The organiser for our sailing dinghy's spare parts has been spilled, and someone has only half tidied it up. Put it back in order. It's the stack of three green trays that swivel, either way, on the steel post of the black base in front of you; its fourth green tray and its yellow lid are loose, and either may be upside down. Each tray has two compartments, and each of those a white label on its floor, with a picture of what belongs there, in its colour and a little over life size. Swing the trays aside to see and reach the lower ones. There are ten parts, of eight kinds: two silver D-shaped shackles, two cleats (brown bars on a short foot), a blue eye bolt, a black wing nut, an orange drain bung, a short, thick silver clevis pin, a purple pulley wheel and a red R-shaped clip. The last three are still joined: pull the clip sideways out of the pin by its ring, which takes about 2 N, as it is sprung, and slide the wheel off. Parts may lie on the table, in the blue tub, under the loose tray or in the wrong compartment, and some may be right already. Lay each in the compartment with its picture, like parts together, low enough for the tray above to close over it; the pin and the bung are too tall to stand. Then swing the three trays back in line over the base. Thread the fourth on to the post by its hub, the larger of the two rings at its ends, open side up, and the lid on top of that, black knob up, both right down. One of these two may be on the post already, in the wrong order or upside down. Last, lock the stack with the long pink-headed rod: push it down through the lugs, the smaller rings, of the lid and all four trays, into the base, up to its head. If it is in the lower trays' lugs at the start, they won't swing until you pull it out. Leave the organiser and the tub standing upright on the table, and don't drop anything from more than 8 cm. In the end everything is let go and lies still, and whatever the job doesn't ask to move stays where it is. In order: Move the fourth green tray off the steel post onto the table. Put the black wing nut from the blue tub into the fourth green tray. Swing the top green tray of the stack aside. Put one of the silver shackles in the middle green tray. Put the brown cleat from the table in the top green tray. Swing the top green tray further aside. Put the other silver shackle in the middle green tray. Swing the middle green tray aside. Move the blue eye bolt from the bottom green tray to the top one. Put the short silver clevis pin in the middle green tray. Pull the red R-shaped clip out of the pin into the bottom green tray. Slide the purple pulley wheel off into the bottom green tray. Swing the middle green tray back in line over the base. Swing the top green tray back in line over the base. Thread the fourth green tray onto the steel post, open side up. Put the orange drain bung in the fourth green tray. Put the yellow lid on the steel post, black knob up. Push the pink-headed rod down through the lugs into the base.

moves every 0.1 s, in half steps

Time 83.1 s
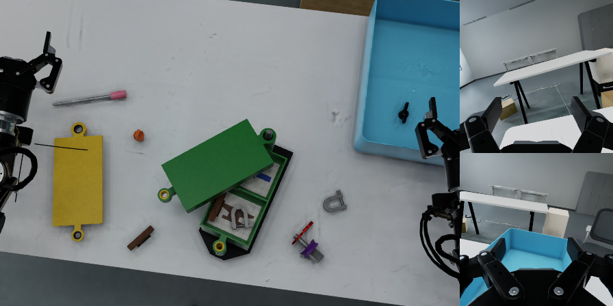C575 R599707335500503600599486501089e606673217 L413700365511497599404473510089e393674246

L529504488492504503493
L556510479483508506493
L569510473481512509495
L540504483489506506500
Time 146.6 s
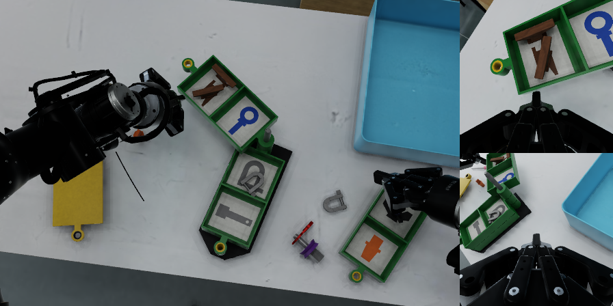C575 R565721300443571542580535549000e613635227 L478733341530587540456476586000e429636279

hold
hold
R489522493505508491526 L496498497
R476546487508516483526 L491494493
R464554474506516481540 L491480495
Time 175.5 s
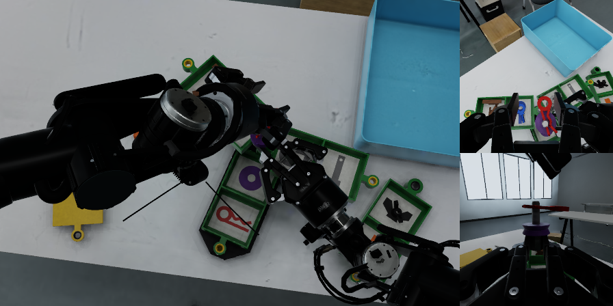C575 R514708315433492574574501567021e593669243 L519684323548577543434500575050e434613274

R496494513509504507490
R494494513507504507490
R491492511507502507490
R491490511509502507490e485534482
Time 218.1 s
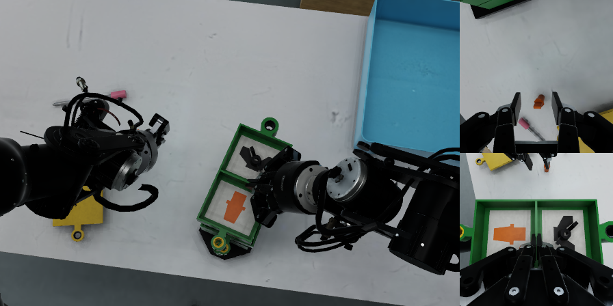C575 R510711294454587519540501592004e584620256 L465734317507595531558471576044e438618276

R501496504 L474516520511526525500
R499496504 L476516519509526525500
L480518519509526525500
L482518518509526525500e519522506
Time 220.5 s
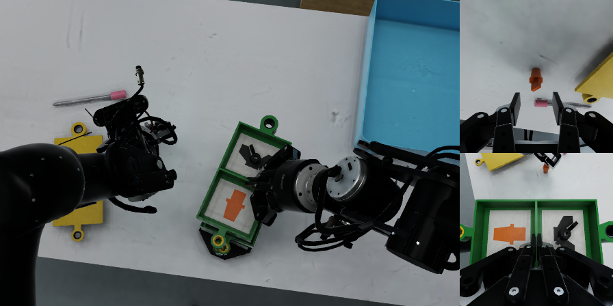C575 R510712295454587519539500592004e581617256 L455742327482586547593500536046e449629278

R504524497
R502522498
R502524498
R502524500
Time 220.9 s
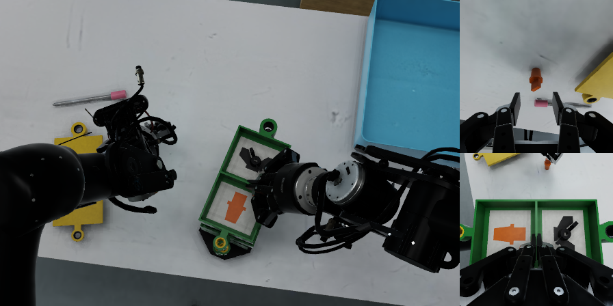C575 R510716295454587519538500592004e581620258 L455742327482586547593500536046e449629278

R502532498
R502534500
R502526500
R500520500
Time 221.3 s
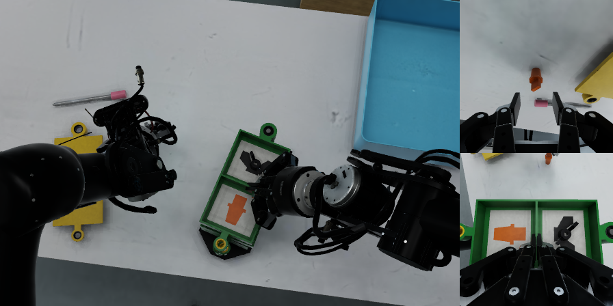C575 R510721295454587519538500592004e580623259 L455742327482586547593500536046e449629278

R500520500
R502520500
R502518500
R502512500
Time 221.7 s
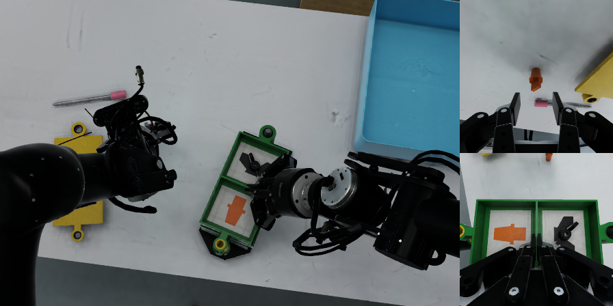C575 R510725295454587519538500592004e579625260 L455742327482586547593500536046e449629278

R502512500
R500514500
R502516500
R502510500
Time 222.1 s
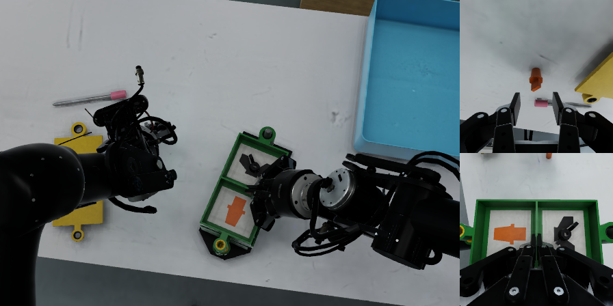C575 R510727295454587519538500592004e579627260 L455742327482586547593500536046e449629278

R502504500
hold
hold
R500502500500500500514 L498518502
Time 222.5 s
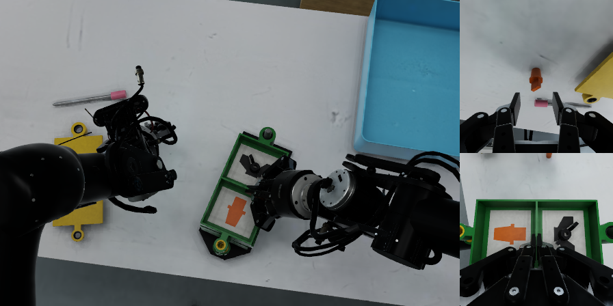C575 R511727295454587519538500592005e579627260 L455742328482586547593500536046e449630278

R500500500500500500514 L499534504
R504476497500500500511 L498536502
R507458495 L500526502
R506462499 L500516500e484520504
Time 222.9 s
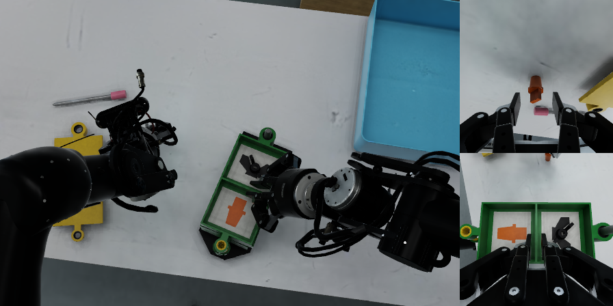C575 R512722294454587519539500592017e581624259 L455748329482586547593500536046e449635279

R504470499 L500512500e482518504
R503472496 L496512499
R503472496 L498510500
R504478497 L500508500
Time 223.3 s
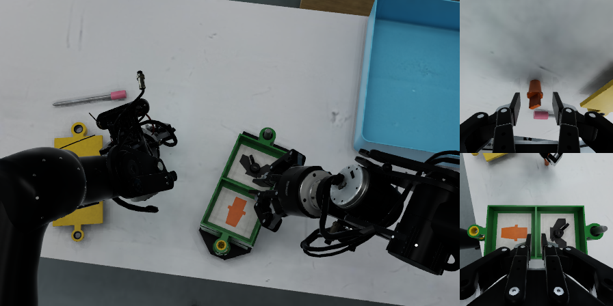C575 R512717294454587519539500592017e582620257 L455750329482586547593500536046e446638279

R502482498 L502506500
R502486498 L502506500
R500492498 L502510500e490514501
R500496498 L500514500e488518502
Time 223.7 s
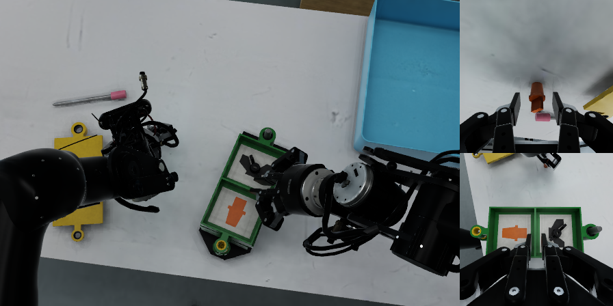C575 R513715294454587520539500592017e583619256 L455751329482586547593500536046e446640279

L496516499
L498510500
L502504500498500500460
L502502500498502500460
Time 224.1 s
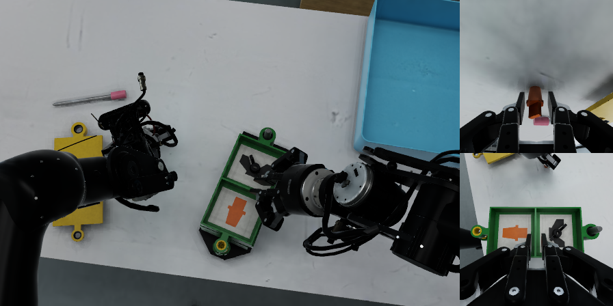C575 R513715294454587519539500592017e583619256 L454753329482586547593500536027e445642279

L502500500500502500467
L502500498500500500480
L502500498500500500480
L500500500500500500480
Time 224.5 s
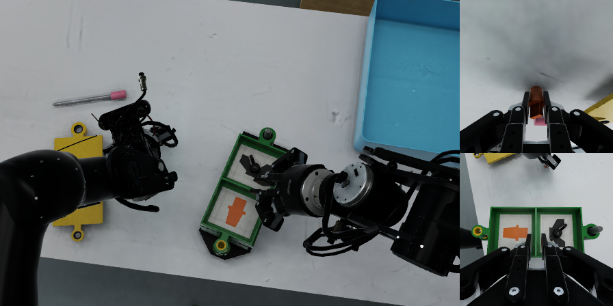C575 R513715294454587519538500592017e584618256 L455753329482586547593500536021e445641279

hold
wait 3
R517490492499502508518 L503472494
R534478483496504519518 L505442489500498498490
R542478484496506519510 L505430495499496496490
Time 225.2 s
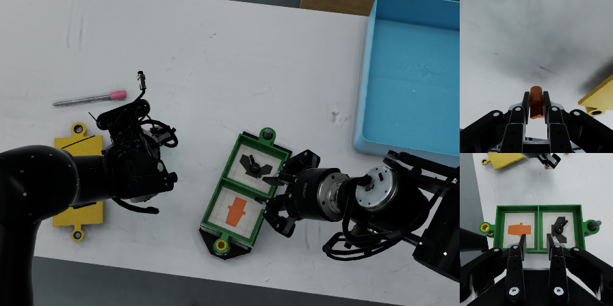C575 R516712292447583518539504592034e590618252 L455746327482587546593500537021e444635279

R550474481495506523519 L508432497498490484490
R555468477495504527518 L513432492497482474490
R543482488496506517511 L506454497500486482490
R541480487496504517500 L510462497497488480490
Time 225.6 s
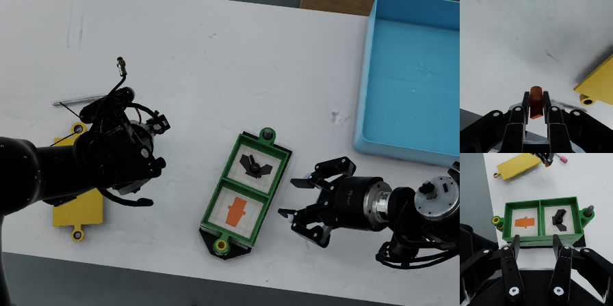C575 R525706287435574517539514591052e600619242 L457735325490590542588488545021e437625278

R547470478495502525500 L517458488495482474490
R541482489496506517500 L512464496498486482490
R518496500499504504500 L519468489496486482490
L531462476493482475490e476468487
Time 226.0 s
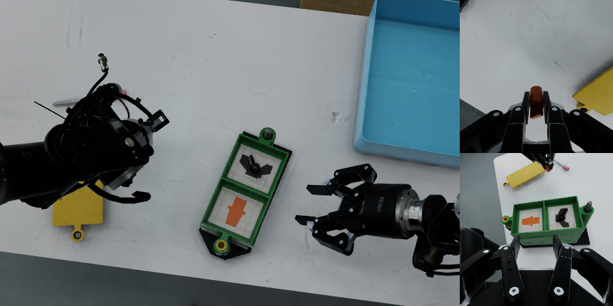C575 R530703285429568516539519590052e605619236 L462729322499593537579478556021e430620276

L541456472492480471490e476466485
L544456468490480473490
L528472482494488483490
L530478480494488485490
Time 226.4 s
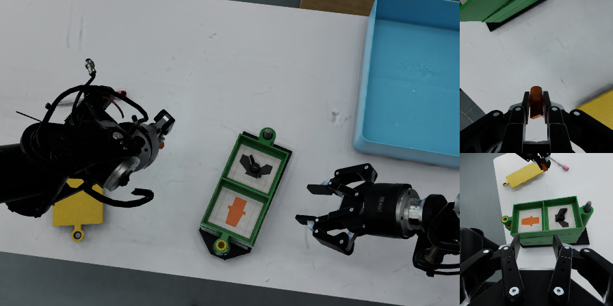C575 R530703285429568516539519590052e605619236 L469722316510594532567470567021e426615274

L544476464491482481490
L538478471494488485490
L538482471492488485490
L548482463489482479490
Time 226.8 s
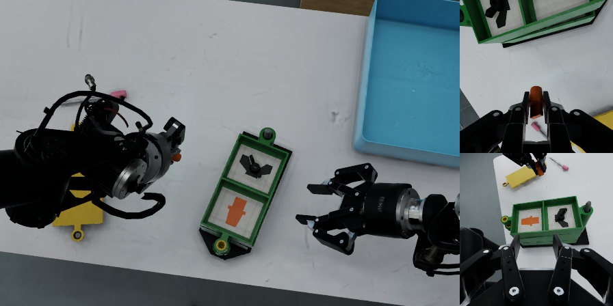C575 R530703285429568516539519590052e605619236 L478718309519594527555467576021e424614273

L542484468492486483490
L540488466490486485490e506494499
L551488459485484482490e508496501
L540490468490490485490
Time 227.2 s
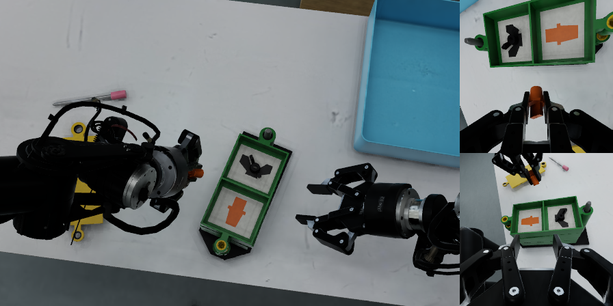C575 R530703285429568516539519590052e605619236 L488715301528593522542468585021e424615273

L542492468488486483490
L549494457483480480490
L533498473490488487490e510496501
L525502476488488487490e510496501
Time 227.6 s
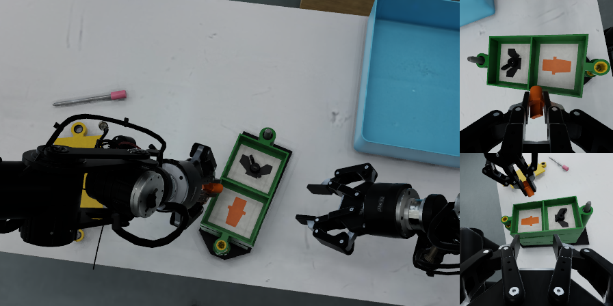C575 R530703285429568516539519590052e605619236 L495715294537592516528472592021e424617274

L535498473483482482490
L536502469477480479490
L529506476475480479490
L522510485475480481490
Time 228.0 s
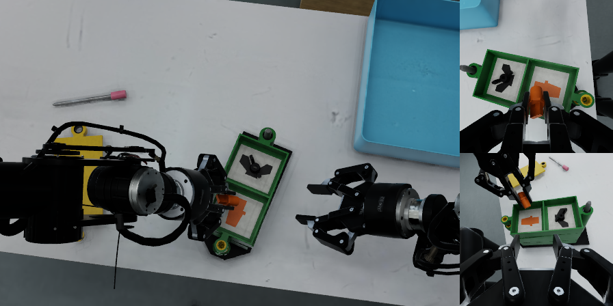C575 R530703285429568516539519590052e605619236 L502715288548588508512485598021e423621275

L517514490475480481490e486526504
L513526492478482485490e493534507
L510536497485486490490
L511532494487490492490
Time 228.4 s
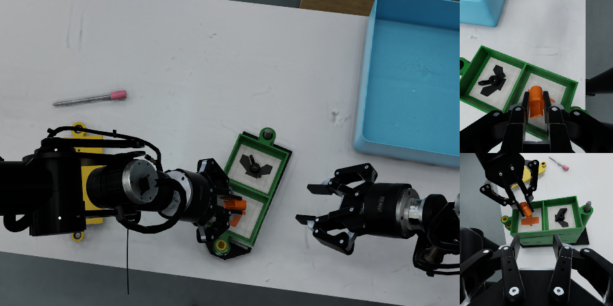C575 R530703285429568516539519590052e605619236 L505720287556583502500498600021e421627277

L509526495493496495490
L506522499
L504520499
L502516502
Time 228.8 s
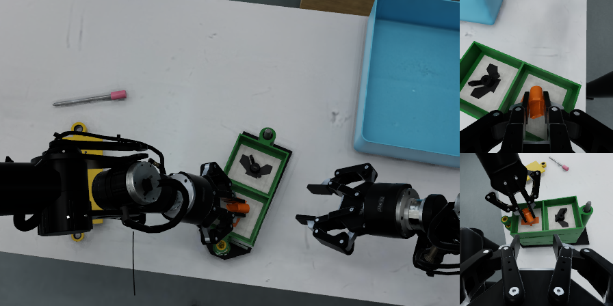C575 R530703285429568516539519590052e605619236 L507724286557582501499500600021e422631278

L502510500
L502510502
L502514502
L502516502
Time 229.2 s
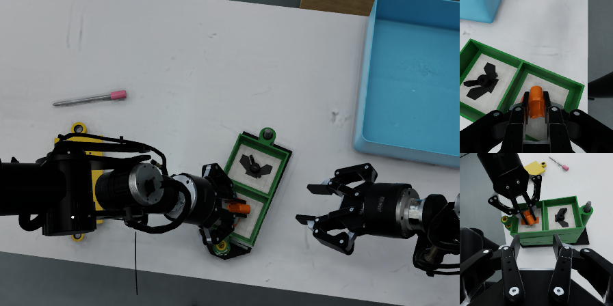C575 R530703285429568516539519590052e605619236 L507727286557582501499500600021e423633278

L500510500
L500504500500500500514
L500502502500500500513
L500502502500500500510
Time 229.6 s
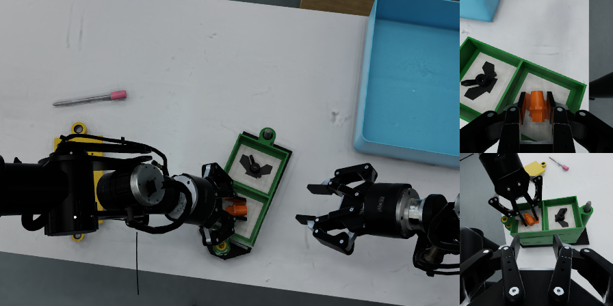C575 R530703285429568516539519590052e605619236 L507727287557582501499500600031e423633278

hold
hold
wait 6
L482460504504504501500
L465420509509508505500
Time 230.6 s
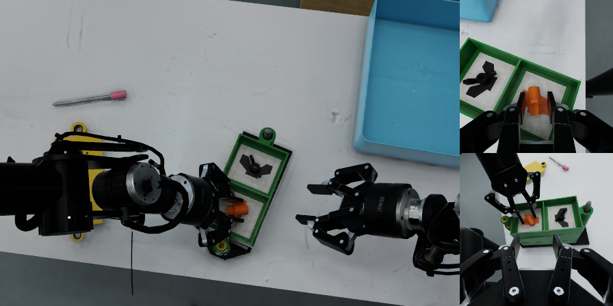C575 R530703285429568516539519590052e605619236 L505723286556583500501499600032e422630277

L449436529519514510500
L443474540526522511500
L436498537524524515505
L438500536524524515505
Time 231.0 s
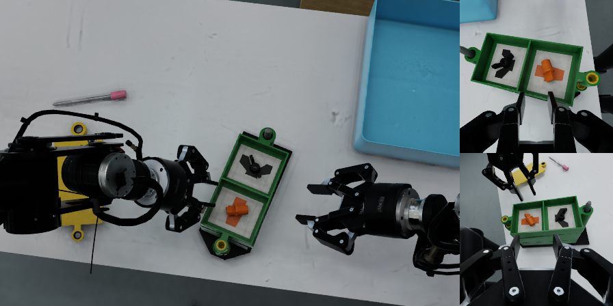C575 R530703285429568516539519590052e605619236 L493718293549587506519483597034e417621274

L439502538524524515505
L439504538522524515500
L438506536522524517500
L438508536522526517500
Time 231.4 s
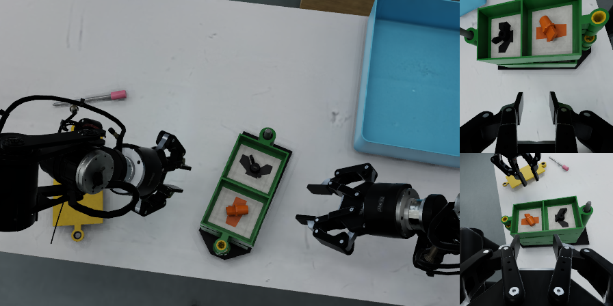C575 R530703285429568516539519590052e605619236 L480720300540591512540471587038e415618272

L440510536520526517505e487496492
L439510538518526518505e487498494
L438514534517526518505
L436516537517526518500
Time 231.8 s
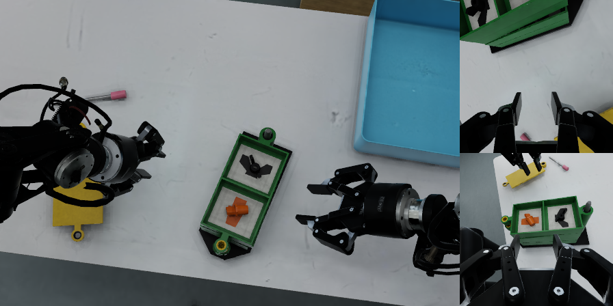C575 R530703285429568516539519590052e605619236 L467723307530594517561467572043e413617271

L465508523510514511500
L465510523510514511500
L451516529514524516500
L464510521510514511500
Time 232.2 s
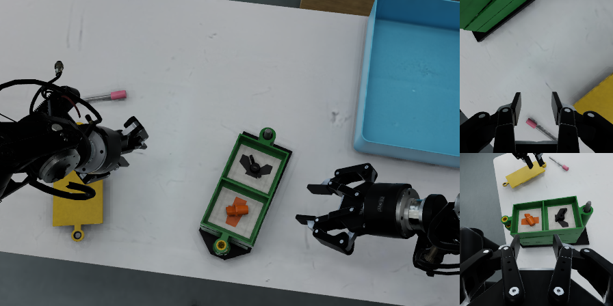C575 R530703285429568516539519590052e605619236 L458726313523595521573468560043e413617271

L466514519508514511500
L451520529512524517500
L464516521508516513500
L466516519508516513500
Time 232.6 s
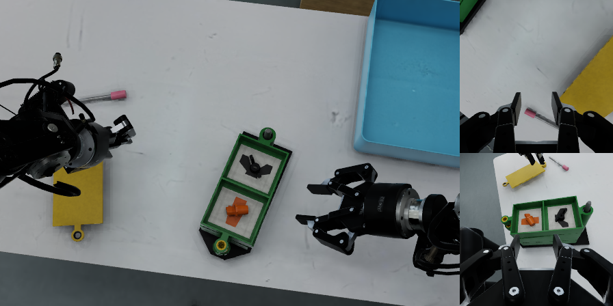C575 R530703285429568516539519590052e605619236 L450729317517595525584472547043e414618271

L453522528511524519500
L462518519506514513500
L464520519506516511500
L453526526508526517500
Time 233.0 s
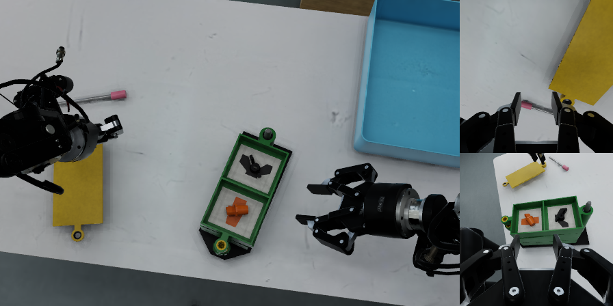C575 R530703285429568516539519590052e605619236 L441733322510595529593480532043e415620273

L462520519506516513500
L470518518504514512500
L465520523506518515500
L462522519506516515500
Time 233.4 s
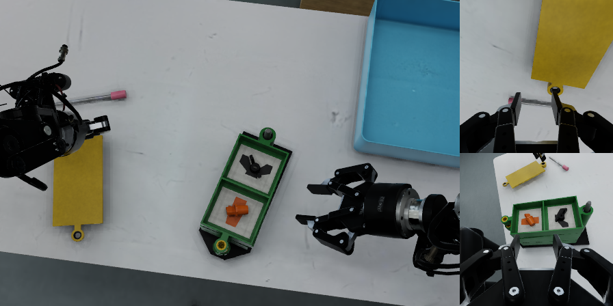C575 R530703285429568516539519590052e605619236 L433737327504595532598490520043e417623274

L481514511503508508500
L485510510501506506500
L483510512501510506500
L483510510503510508500
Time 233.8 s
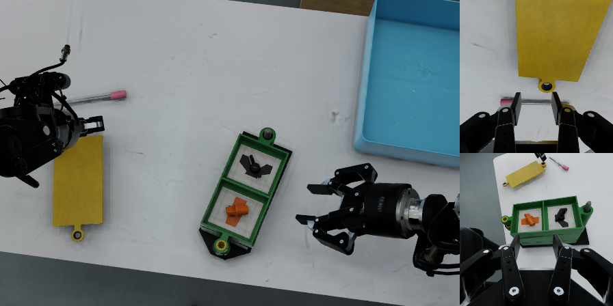C575 R530703285429568516539519590052e605619236 L429740329500594533599495513043e418626275

L487510508503506506500
L491508505501506504500
L489506506501506504500
L489506508501506504500
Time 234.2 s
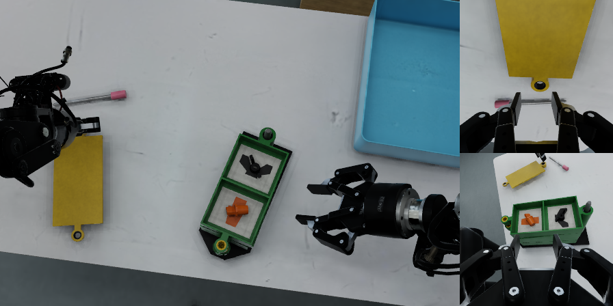C575 R530703285429568516539519590052e605619236 L426741330499594534600499508043e419627276

L489506508501504504500
L493506505503504504500
hold
hold
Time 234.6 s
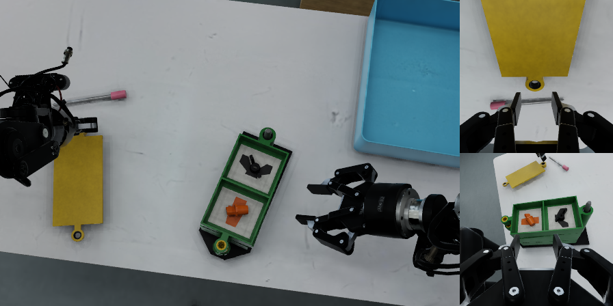C575 R530703285429568516539519590052e605619236 L425742331497594535600501506043e419628276

hold
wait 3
L500516502
L501530504
L500526502
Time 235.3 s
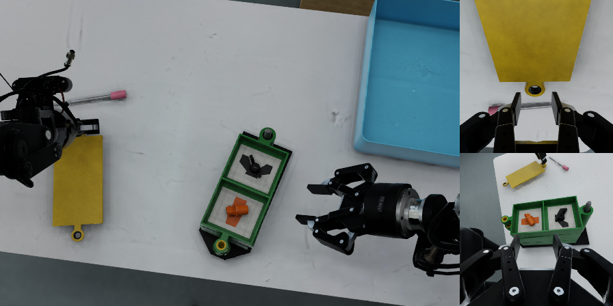C575 R530703285429568516539519590052e605619236 L425746331497594535600501506043e420631277

L502520502
L501520504
L502514502
L500510502
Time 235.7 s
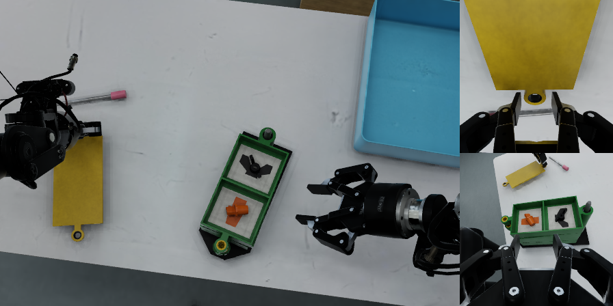C575 R530703285429568516539519590052e605619236 L425749332497594535600501506043e420634277

L501512504
L500514502
L502514502
L503514504
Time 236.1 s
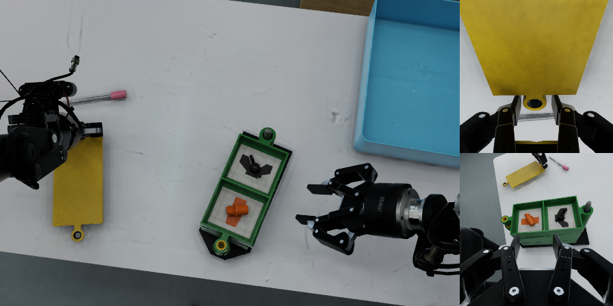C575 R530703285429568516539519590052e605619236 L425752332497594535600501506043e421637278

L503514504
L500508502
L500502500500498498460
L500500502500498498460
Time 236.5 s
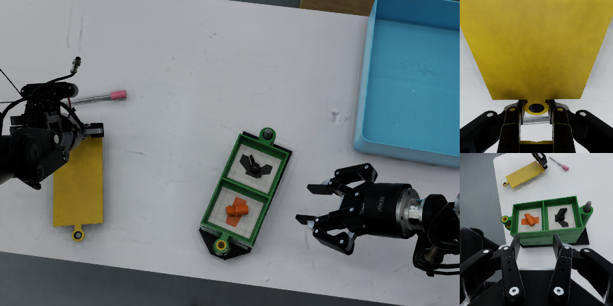C575 R530703285429568516539519590052e605619236 L425753332498594535600500506031e421638278

L500500502500500500469
L500500502500500500470
L500498500500500500470
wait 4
L500470502
L500440502
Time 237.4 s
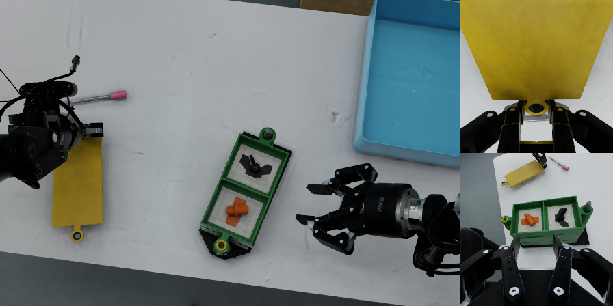C575 R530703285429568516539519590052e605619236 L425750332498594534600500506031e421635277

L499424506
L499422504
L498454502
L501484504
